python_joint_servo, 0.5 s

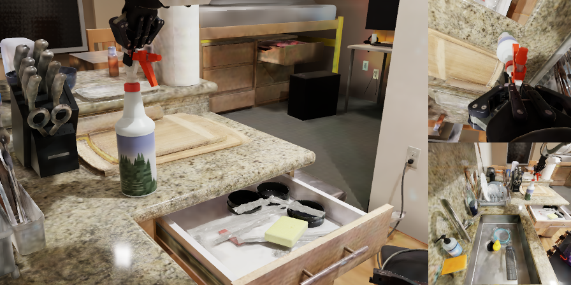R joints 3 17 -18 -92 6 129 -3, 714 -162 297, 34 -8 -94, 26 97 0, 11. Camera 306 559 423, 29 -89 -35, -95 -31 0
arm.servo_j([0.057, 0.293, -0.320, -1.606, 0.113, 2.249, -0.046])
arm.gripper.move(0.011)

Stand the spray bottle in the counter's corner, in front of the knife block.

arm.servo_j([0.060, 0.294, -0.323, -1.605, 0.109, 2.238, -0.052])
arm.gripper.move(0.050)
